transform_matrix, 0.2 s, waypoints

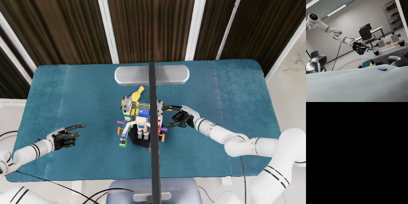R 409 -75 296, 0 98 18, 89 8 -45, 104, tips -15 68 143, -23 160 147, -24 69 86, -40 74 74, -55 78 62. L 391 288 255, 23 -97 13, 65 5 -76, 100, tips -10 67 142, 0 157 149, 10 72 83, 28 75 80, 45 79 71. Camera -43 0 1238, 49 -2 -87, -6 -100 -1
right matrix: 0.457 0.889 0.004 0.409 -0.163 0.080 0.983 -0.075 0.874 -0.451 0.181 0.296; gripper: 0.104; thumb: -0.015 0.068 0.143; index: -0.023 0.160 0.147; middle: -0.024 0.069 0.086; ring: -0.040 0.074 0.074; little: -0.055 0.078 0.062
left matrix: -0.728 0.647 0.226 0.391 -0.255 0.050 -0.966 0.288 -0.636 -0.761 0.128 0.255; gripper: 0.100; thumb: -0.010 0.067 0.142; index: 0.000 0.157 0.149; middle: 0.010 0.072 0.083; ring: 0.028 0.075 0.080; little: 0.045 0.079 0.071

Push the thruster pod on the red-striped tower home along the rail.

right matrix: 0.461 0.888 0.003 0.408 -0.164 0.081 0.983 -0.074 0.872 -0.453 0.183 0.295; gripper: 0.106; thumb: -0.015 0.069 0.143
left matrix: -0.728 0.647 0.226 0.391 -0.255 0.050 -0.966 0.287 -0.637 -0.760 0.128 0.255; gripper: 0.106; thumb: -0.010 0.068 0.142
